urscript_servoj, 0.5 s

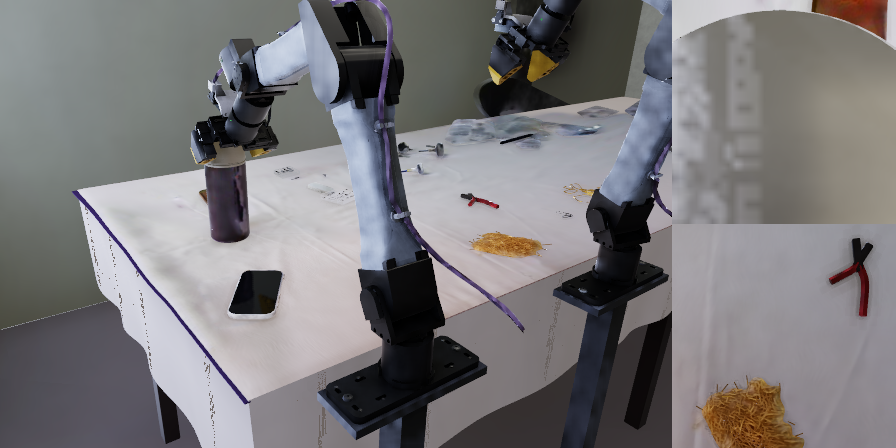R joints -12 77 98 -82 -7 -11, 280 -268 317, 49 2 -87, 2 -100 -1, 93. L joints -2 112 93 -25 -2 -1, 541 214 178, 72 0 -69, 0 -100 0, 93. Camera -417 617 448, 77 -52 -38, -56 -83 0
servoj([-0.2050, 1.3448, 1.7136, -1.4355, -0.1176, -0.1932]) # right
rq_move(0) # right
servoj([-0.0358, 1.9510, 1.6160, -0.4300, -0.0266, -0.0216]) # left
rq_move(0) # left

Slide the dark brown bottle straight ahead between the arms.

servoj([-0.0312, 2.0002, 1.6763, -0.4043, -0.0237, -0.0178]) # left
